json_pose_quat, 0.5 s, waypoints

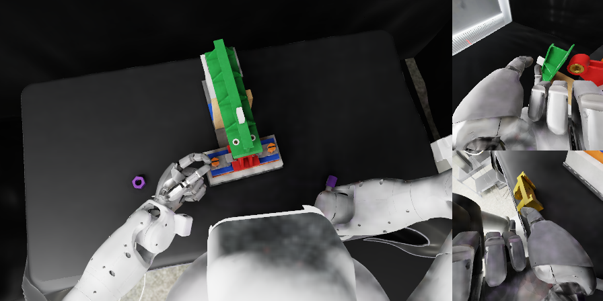R 156 -73 70, 3 94 -35, 90 13 42, 28, tips -44 -77 196, -40 -113 195, -23 -78 94, -2 -80 88, 17 -86 79. L 364 71 251, 16 -86 48, 71 -24 -67, 10, tips -48 86 187, -47 106 188, -27 82 91, -7 83 86, 12 89 76. Camera 188 52 1101, 23 -3 -97, -13 -99 0
{"right": {"position": [0.156, -0.073, 0.070], "rotation": [0.293, -0.440, -0.693, -0.491], "gripper": 0.028, "thumb": [-0.044, -0.077, 0.196], "index": [-0.040, -0.113, 0.195], "middle": [-0.023, -0.078, 0.094], "ring": [-0.002, -0.080, 0.088], "little": [0.017, -0.086, 0.079]}, "left": {"position": [0.364, 0.071, 0.251], "rotation": [0.370, 0.133, 0.492, -0.776], "gripper": 0.010, "thumb": [-0.048, 0.086, 0.187], "index": [-0.047, 0.106, 0.188], "middle": [-0.027, 0.082, 0.091], "ring": [-0.007, 0.083, 0.086], "little": [0.012, 0.089, 0.076]}}

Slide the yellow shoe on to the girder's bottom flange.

{"right": {"position": [0.167, -0.059, 0.073], "rotation": [0.289, -0.524, -0.622, -0.506], "gripper": 0.030, "thumb": [-0.044, -0.078, 0.196], "middle": [-0.022, -0.078, 0.094]}, "left": {"rotation": [0.370, 0.133, 0.493, -0.776], "gripper": 0.011, "thumb": [-0.047, 0.086, 0.186]}}
